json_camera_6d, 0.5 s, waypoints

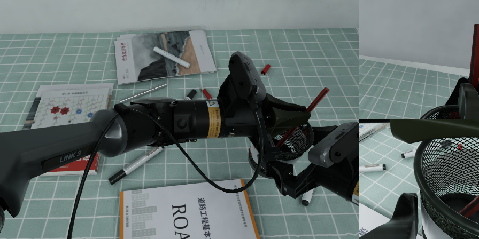R 176 44 483, -54 -33 78, 81 -47 36, 89. L 183 -7 434, 99 -4 15, 13 73 -67, 7. Camera 563, -2 -62 -79
{"right": {"position": [0.176, 0.044, 0.483], "rotation": [-0.248, -0.820, -0.516, 0.805, -0.470, 0.361], "gripper": 0.089}, "left": {"position": [0.183, -0.007, 0.434], "rotation": [0.086, -0.677, -0.731, 0.127, 0.735, -0.666], "gripper": 0.007}}

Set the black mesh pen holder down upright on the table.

{"right": {"position": [0.176, 0.044, 0.483], "rotation": [-0.248, -0.820, -0.516, 0.805, -0.470, 0.361], "gripper": 0.049}, "left": {"position": [0.181, -0.002, 0.441], "rotation": [0.085, -0.689, -0.720, 0.124, 0.724, -0.679], "gripper": 0.034}}
